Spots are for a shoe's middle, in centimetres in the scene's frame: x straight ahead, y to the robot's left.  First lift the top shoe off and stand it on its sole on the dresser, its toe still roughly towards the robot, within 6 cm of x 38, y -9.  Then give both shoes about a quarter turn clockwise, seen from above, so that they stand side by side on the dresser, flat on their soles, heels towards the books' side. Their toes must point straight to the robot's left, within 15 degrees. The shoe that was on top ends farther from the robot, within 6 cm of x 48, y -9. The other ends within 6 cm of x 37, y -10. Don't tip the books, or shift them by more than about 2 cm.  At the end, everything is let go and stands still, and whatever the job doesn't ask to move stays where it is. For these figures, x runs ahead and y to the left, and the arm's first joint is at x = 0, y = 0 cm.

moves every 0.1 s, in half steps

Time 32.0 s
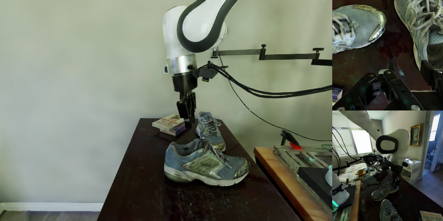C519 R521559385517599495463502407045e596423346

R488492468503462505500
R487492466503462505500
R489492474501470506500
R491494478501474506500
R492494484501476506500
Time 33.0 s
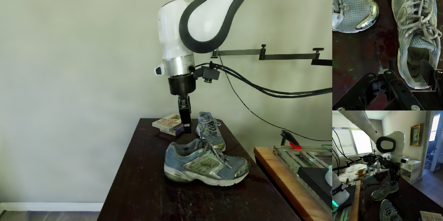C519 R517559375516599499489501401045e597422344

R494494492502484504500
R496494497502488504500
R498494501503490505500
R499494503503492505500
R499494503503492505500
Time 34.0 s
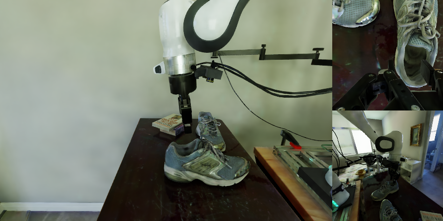C519 R517558374514599501496502400045e599422344

hold
hold
hold
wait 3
R496530502
R496560502
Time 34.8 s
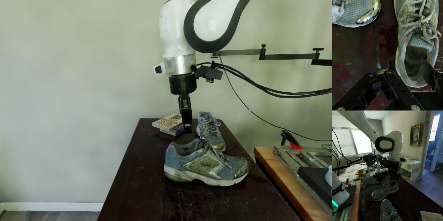C519 R517559375514599501496502400045e598422344

R496584502
R494600501
R491608500
R487596498
R486582496
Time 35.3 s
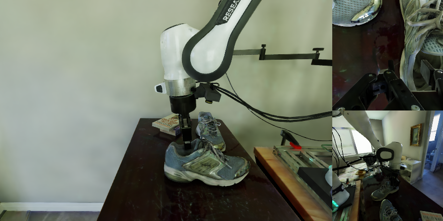C519 R517574376514599503497503400045e588426342

R486554496496504500460
R485532497496504500460
R485516497496504500460
R485508497496504500467
R486508496496504500476
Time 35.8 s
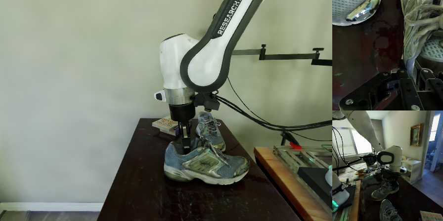C519 R517578376514599503497504400015e583428341

R486508496496506500485
R486508496496506500486
R486508496497504499486
R488508495
R488506495
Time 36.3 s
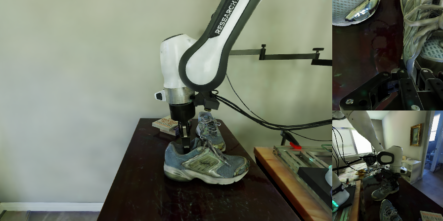C519 R517578376514599501496502400014e583429342

R488506495
R488506495
R488488495
R488468495
R491438496
R500412496
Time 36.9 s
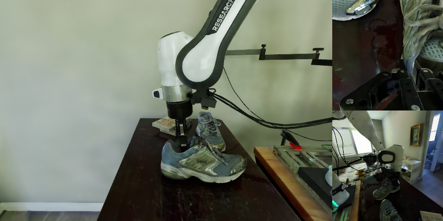C519 R514576376513599501496502400014e584428342

R508418494
R513434495
R520456496
R524474499
R524482499
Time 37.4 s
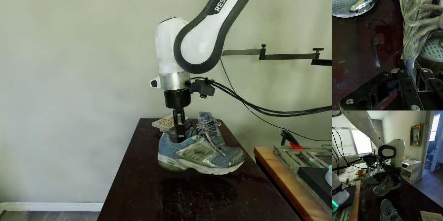C519 R513569375512599500495501400014e588426343

R525484500
R520484499
R514486497
R509490495
R505494497
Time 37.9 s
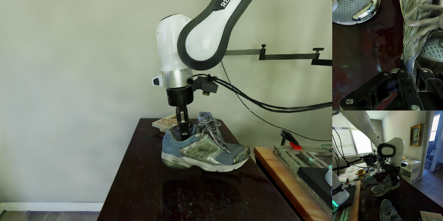C519 R516567375514599501495502400014e591425343

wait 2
R498504501
R496504502
R496504502
R496504502
R496504502
R496504502
R496504502
R496504502
R493504508500514500490
R491504516500530500490
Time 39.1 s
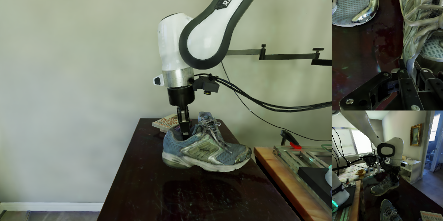C519 R516566375515599501492502400014e591424343

R487502523500544500490
R483502527500550500490
R482502525500554500490
R483502523497556499490
R485502519497556499490
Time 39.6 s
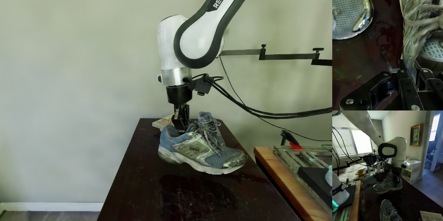C519 R515566380514599499463504407014e590425343

R486502516497556499490
R488500515497556499490
R489500513496556497490
R489500510496556497490
R489500510497556499490
